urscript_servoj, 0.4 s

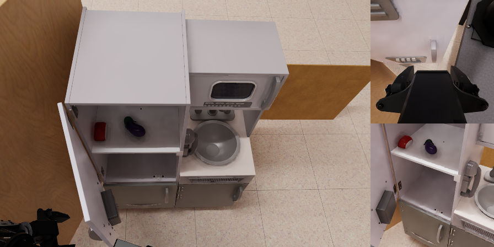R joints 70 3 22 -18 86 147, 131 195 145, 17 -47 -87, -95 -31 -2, 56. Camera 1 0 813, 50 -9 -86, -5 -100 7
servoj([1.2157, 0.0559, 0.3877, -0.3110, 1.5042, 2.5591])
rq_move(2)

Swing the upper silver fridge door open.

halt
